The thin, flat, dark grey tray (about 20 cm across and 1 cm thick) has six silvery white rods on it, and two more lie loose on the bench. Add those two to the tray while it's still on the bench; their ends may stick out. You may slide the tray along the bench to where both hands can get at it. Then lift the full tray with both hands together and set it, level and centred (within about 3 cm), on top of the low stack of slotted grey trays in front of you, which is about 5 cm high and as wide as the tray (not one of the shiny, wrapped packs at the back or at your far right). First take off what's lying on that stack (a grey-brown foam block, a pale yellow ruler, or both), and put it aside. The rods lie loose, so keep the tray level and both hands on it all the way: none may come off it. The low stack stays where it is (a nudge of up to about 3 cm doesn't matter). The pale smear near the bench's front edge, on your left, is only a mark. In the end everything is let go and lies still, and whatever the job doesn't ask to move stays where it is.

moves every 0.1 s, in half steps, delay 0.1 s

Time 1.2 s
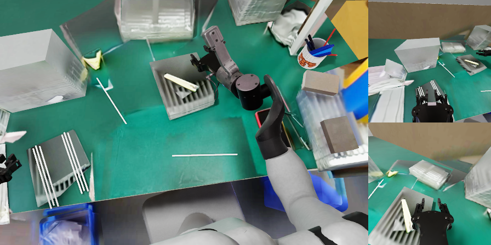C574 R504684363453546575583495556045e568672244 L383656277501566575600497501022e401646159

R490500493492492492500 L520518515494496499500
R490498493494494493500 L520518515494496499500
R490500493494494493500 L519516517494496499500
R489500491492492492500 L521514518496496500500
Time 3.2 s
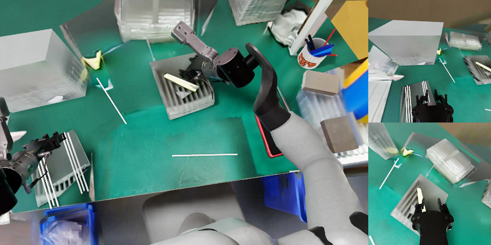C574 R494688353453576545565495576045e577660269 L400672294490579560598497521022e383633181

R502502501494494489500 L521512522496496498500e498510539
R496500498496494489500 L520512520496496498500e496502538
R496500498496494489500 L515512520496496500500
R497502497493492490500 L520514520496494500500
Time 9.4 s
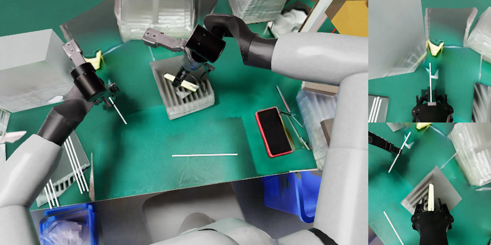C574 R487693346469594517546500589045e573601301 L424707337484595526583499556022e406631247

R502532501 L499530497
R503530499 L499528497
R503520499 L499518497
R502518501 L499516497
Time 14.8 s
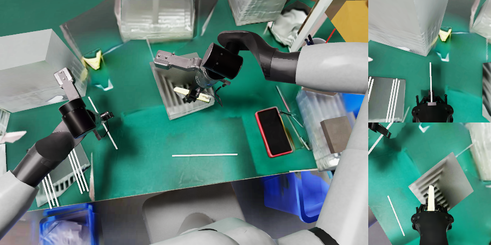C574 R497695332468594512533499594020e584599297 L421706313485595527586499552004e389631229

R511502481 L479500478
R511500481499496502490 L479500478
R510500483500494500490 L479502478500502500497
R511502481 L479504478
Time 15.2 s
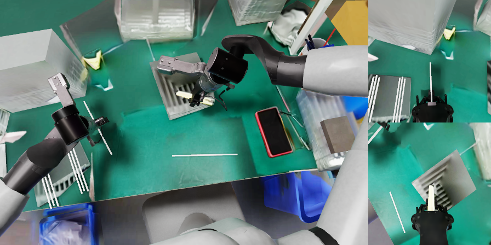C574 R499695328467594511530499595020e587599296 L417705309485595527586500551004e386628225

R511502481500496500490 L479506478
R514504482500494500490 L479506478500502500497
R511502481 L480506476
R511502481500496500490 L478504475
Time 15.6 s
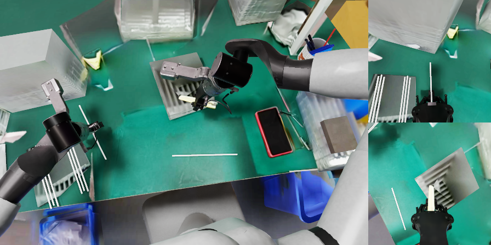C574 R501695325467594510527499596020e590598294 L413705305485595528587499550004e383627220

R511502481500494500490 L479504478497502501497
R512502479 L477504477
R511500481497496501490 L479504478
R512500483500494500490 L479504478500502500497
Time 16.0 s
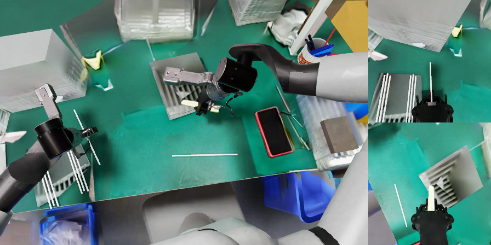C574 R503695321467594509524499597020e592598293 L408705301485595527587500549004e381625215

R512502483 L479504478
R510502478497496501490 L478506475
R511502481500494500490 L480506476497502501497
R511502481 L480506476
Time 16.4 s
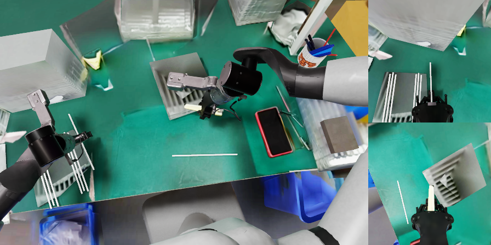C574 R506695318466594508520499598020e595598291 L404705297485595528588499548004e379623210

R511502481497496501490 L479504478500502500497
R513502481499494502490 L477504477
R510502483 L478504475
R509506480498496499490 L479504478498502499497
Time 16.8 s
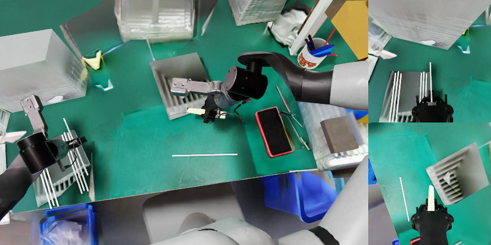C574 R508695315466594507517499599020e598597289 L400705293486595528588499547004e378621205

R510508483 L479504478
R510510483500496500490 L477504477
R509514484500494500490 L480506476499502502497
R507518484 L480506476
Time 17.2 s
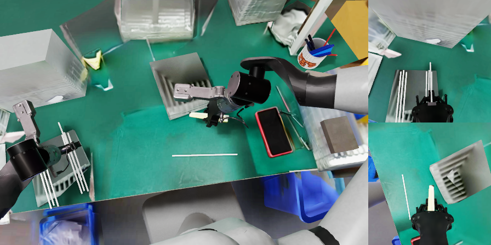C574 R510696312466594506514499599020e599598288 L396705289486595528589499546004e377619200

R506520485e506516496 L480504476
R505522489e503518499 L478504475
R501524492 L478504475498502499497
R502524496 L478504475
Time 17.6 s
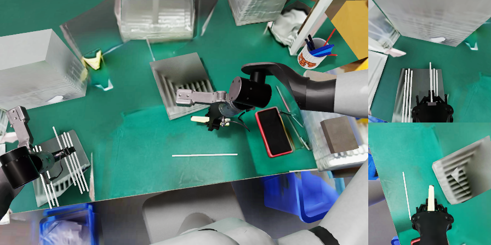C574 R511700310466594505513499599020e600600287 L391705285486595528589499545004e376617196

R502524496 L477504477
R502524495 L479506478499502502497
R500524496 L480506476
R502526496 L481504474
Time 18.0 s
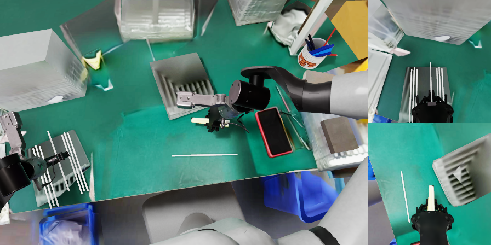C574 R511704310466594505513499599020e599601288 L387705282486595529590500544004e376615191

R502524496 L480504476498502499497
R502524496 L481510479
R500524496 L480516480
R502526496 L487524485
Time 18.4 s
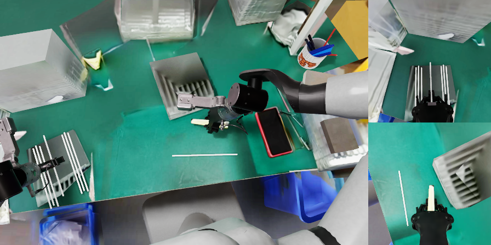C574 R511708310466594505513499599020e598603289 L383706278487595529591499542004e376613188

R502526496 L495530491
R502524496 L500530496
R500522496 L502526496
R502514496498498499516 L502516496500500500514
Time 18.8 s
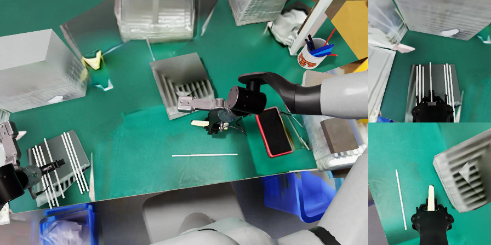C574 R511711310466594505513499599020e596604290 L382710277487595528590500543004e376614188

R502508496498498499516 L502508496500500500508
R499502497500500500517 L502502496500500500510
R499500497500500500508 L502500496
R500490496 L499490497
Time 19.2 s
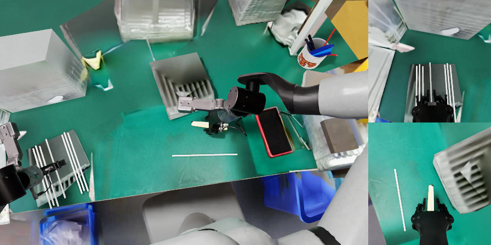C574 R511713310466594505513499599038e596605290 L382711277487595529591500542014e376614188

R500480496 L498480499
R498474495 L497474501500504500500
R497472492 L498472499500508500500
R497478483499496497481 L490478498497516501540
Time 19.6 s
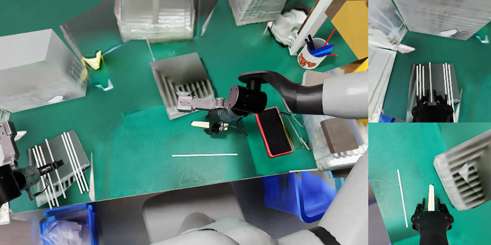C574 R511709309466594505513499599040e597603290 L382707276488595528591500541016e376613186

R495486476499494497481 L485482495497526503540
R493492471499494497488e503510497 L477490492497532503540
R495498472e503512499 L475498491495534502523
R497502468499496497500 L476500489495532502511
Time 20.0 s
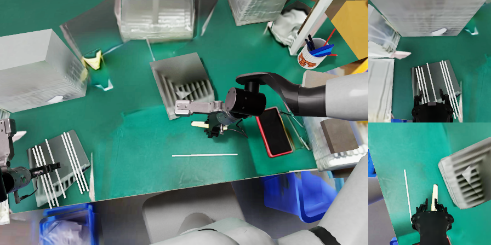C574 R510706305468595504510499600022e598603289 L380704275493596528598502520064e376611184

R497502466498496495500 L478500490495534502500
R496502465498496495500 L477502488494534504500
R495502467500494496500 L479504488495532502500
R495500467500494496500 L479504488493534501500
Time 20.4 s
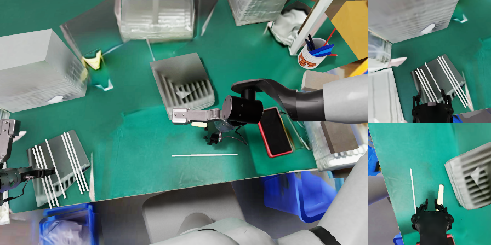C574 R510706300471596503508499600022e597604290 L376704273498597526600504493070e376610184

R495500467497494497500 L477502488493534501500
R495500467499494497500 L480500491495534502500
R495502467500496496500 L480502491495534502500
R494502464498494495500 L482502492495536502500
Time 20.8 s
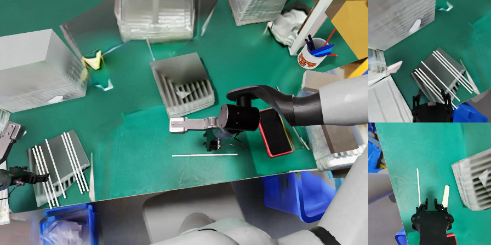C574 R509706294474596503505499600022e596604291 L371704271503598521594505467070e376609184

R495500467498494495500 L482502492495536502500
R494500469499496497500 L482502492495534502500
R494502469499494497500 L482502492495534502500
R497502477 L489502495497520501500
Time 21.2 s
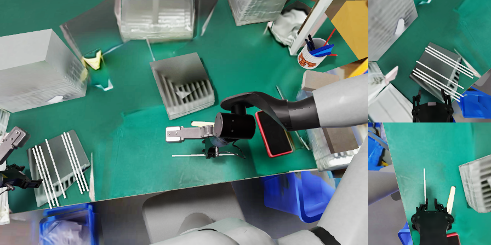C574 R509706289477597501502499600022e594605292 L367704269506598516582504443070e376609186

R498500479 L487502494497520501500e501512503
R499500478499498497500 L484504491496528500500e500512504
R498502479e482488512 L490506493496520500500
R496502489e482484512 L490504493496520500500
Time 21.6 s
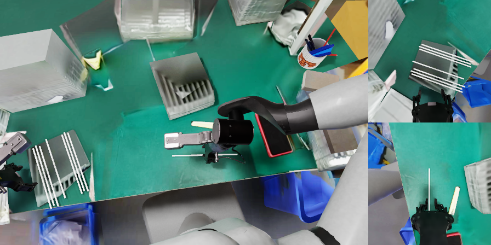C574 R508706285478598500500500600022e592605293 L364704268508599513571504430070e376610187

L490502493496526500500
L487502494497522503500
L489502495497520501500
L490504493497520501500
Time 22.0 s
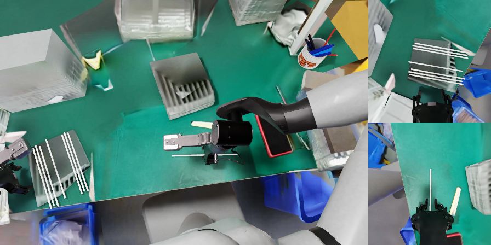C574 R508706284478598500500499600022e591603294 L362704267508599509560503420070e375610188

Re490488507 L489504495497518501500
Re489486506 L492502494496516500500
L491504496497516501500
L493506497497514501500
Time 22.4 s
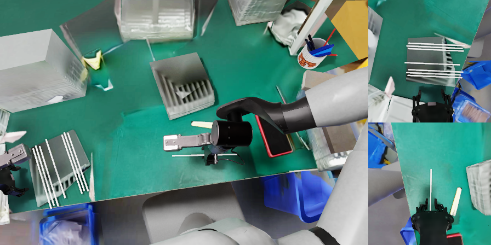C574 R508706284478598500499500600022e590602295 L360704266509599506548501412070e375611190

L493506495497512501500
L495504496497512501500
L493504495497512501500
L497508497498508499500
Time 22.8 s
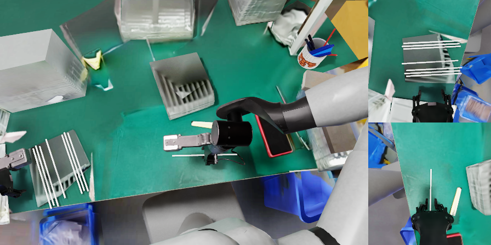C574 R508706284478598500499500600022e590601295 L359705265509600504539500408070e375611191

L499510497
L500512496498504499500
L500512496
L500512496
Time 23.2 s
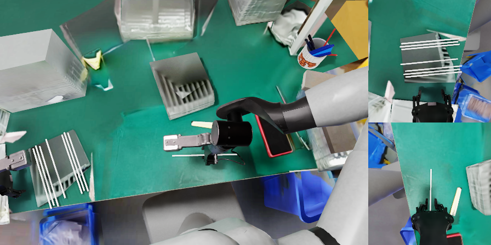C574 R508706284478598500499500600022e589601295 L358706265509600504536500407070e375611192

L500512496497504501500
L500510496
Re494492504 L502508496
Re494492504 L502506496e498492504
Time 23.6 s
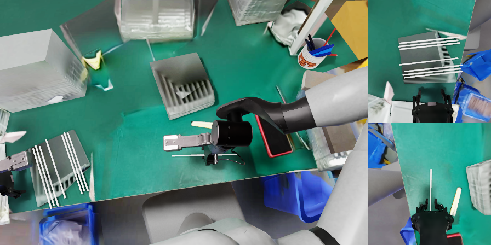C574 R508706284478598500500500600022e589601295 L358707265509600503535500406070e375612193

L502504496e498492504
hold
hold
hold
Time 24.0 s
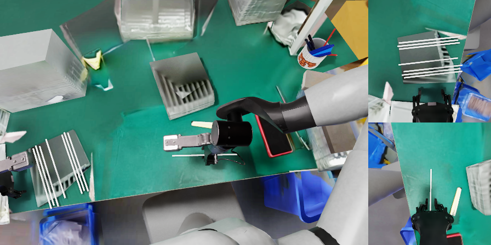C574 R508706284478598500499500600022e589601295 L358707265509600503535499406070e375611193

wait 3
R500508500 L501508503
R501518498 L500516504
R503526499 L501520503
R503526497 L501518503
R502526496 L504520502
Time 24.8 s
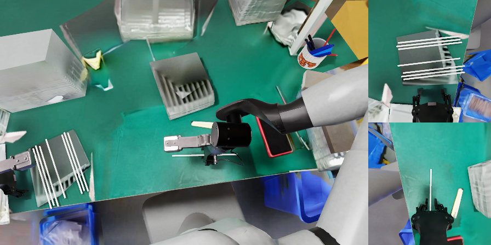C574 R508709284478598501499499600022e588602296 L358710266509600503535499406070e375612195

R502526496 L504522500
R503522499 L507516499
R503520499e503524499 L509510500
R501514498501500498494e503522497 L510506502
